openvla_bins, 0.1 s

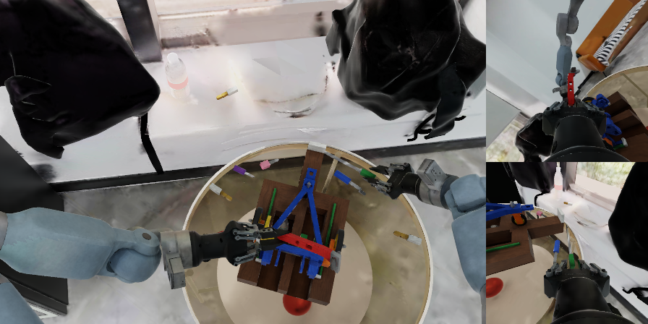R 325 31 1256, -50 -14 85, 61 -76 23, 30. L 83 151 983, 98 -10 18, 1 88 47, 19. Camera 1232, 0 -40 -92

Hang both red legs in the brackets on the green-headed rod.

128 128 128 128 128 128 66 128 128 128 128 128 128 0
